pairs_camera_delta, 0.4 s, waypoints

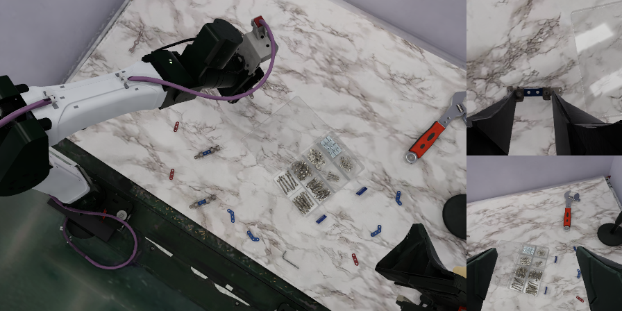R 252 114 351, 54 -78 32, 81 59 5, 87. L 27 -170 709, 64 -21 73, 48 86 -17, 38. Camera 770, -1 -19 -98

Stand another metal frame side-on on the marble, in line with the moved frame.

R: rotation rx=+0.1 ry=+0.0 rz=+0.0 | L: position x=+95 y=-67 z=+33 rotation rx=-2.6 ry=-7.4 rz=-23.0 grip=-38
